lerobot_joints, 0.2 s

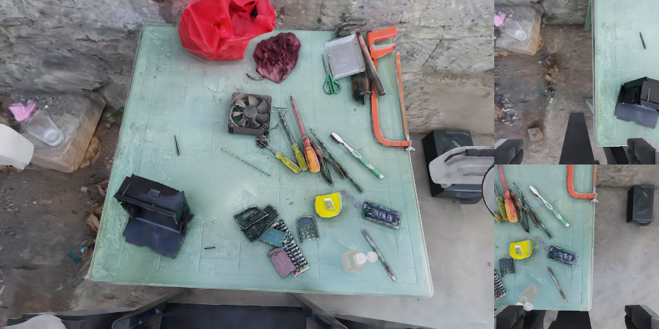R joints 1 -39 -1 -159 -1 119 44, 327 -434 316, -1 0 -100, 2 -100 0, 78. L joints 0 -38 -1 -158 0 120 45, 333 426 321, 1 0 -100, -2 -100 0, 78. Camera 122 -39 860, 38 1 -92, 3 -100 0
{"right_j1.pos": 0.8, "right_j2.pos": -38.6, "right_j3.pos": -1.1, "right_j4.pos": -158.7, "right_j5.pos": -1.1, "right_j6.pos": 119.5, "right_j7.pos": 44.1, "right_grip.pos": 100, "left_j1.pos": -0.2, "left_j2.pos": -38.3, "left_j3.pos": -0.6, "left_j4.pos": -158.0, "left_j5.pos": -0.3, "left_j6.pos": 120.0, "left_j7.pos": 45.4, "left_grip.pos": 100}

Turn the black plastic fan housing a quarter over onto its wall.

{"right_j1.pos": 0.8, "right_j2.pos": -38.6, "right_j3.pos": -1.1, "right_j4.pos": -158.7, "right_j5.pos": -1.1, "right_j6.pos": 119.5, "right_j7.pos": 44.1, "right_grip.pos": 100, "left_j1.pos": -0.3, "left_j2.pos": -36.0, "left_j3.pos": -2.6, "left_j4.pos": -157.3, "left_j5.pos": -0.9, "left_j6.pos": 121.6, "left_j7.pos": 41.0, "left_grip.pos": 100}
